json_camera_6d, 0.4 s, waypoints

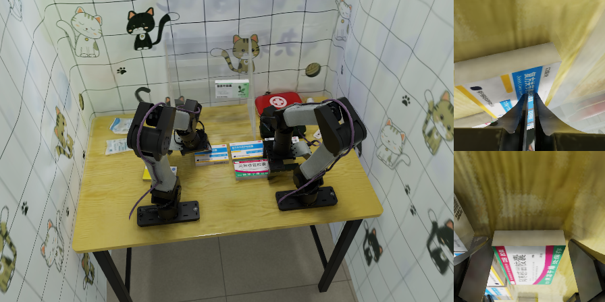R 150 58 1364, 0 67 74, 11 74 -67, 86. L -69 -6 1401, 17 39 91, -12 -90 41, 6. Camera 1069, 0 -67 -74
{"right": {"position": [0.150, 0.058, 1.364], "rotation": [0.994, -0.084, 0.075, 0.113, 0.737, -0.667], "gripper": 0.086}, "left": {"position": [-0.069, -0.006, 1.401], "rotation": [-0.978, 0.178, 0.111, -0.118, -0.904, 0.411], "gripper": 0.006}}

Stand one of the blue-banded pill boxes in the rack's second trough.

{"right": {"position": [0.150, 0.057, 1.363], "rotation": [0.993, -0.089, 0.080, 0.120, 0.736, -0.666], "gripper": 0.087}, "left": {"position": [-0.072, 0.006, 1.396], "rotation": [-0.980, 0.166, 0.109, -0.104, -0.896, 0.431], "gripper": 0.006}}
